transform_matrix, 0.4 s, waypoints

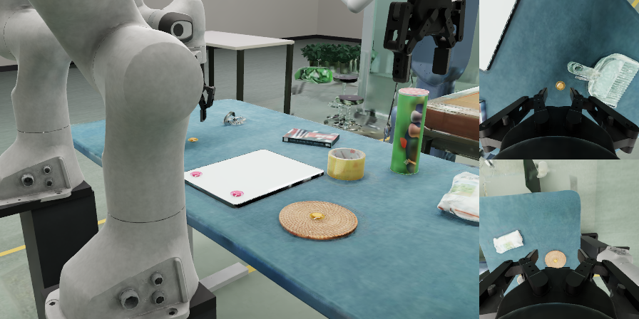R 344 -441 329, 1 -1 -100, -100 2 -1, 85. L 445 347 81, 0 0 -100, -62 78 0, 50. Camera -265 -823 449, 56 75 -35, 80 -60 0
right matrix: -0.017 -1.000 0.014 0.344 -1.000 0.017 -0.010 -0.441 0.009 -0.014 -1.000 0.329; gripper: 0.085
left matrix: -0.781 -0.624 0.002 0.445 -0.624 0.781 -0.002 0.347 0.000 -0.002 -1.000 0.081; gripper: 0.050

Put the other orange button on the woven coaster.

right matrix: -0.017 -1.000 0.014 0.344 -1.000 0.017 -0.010 -0.441 0.010 -0.014 -1.000 0.329
left matrix: -0.783 -0.622 0.002 0.447 -0.622 0.783 0.000 0.357 -0.002 -0.001 -1.000 0.073
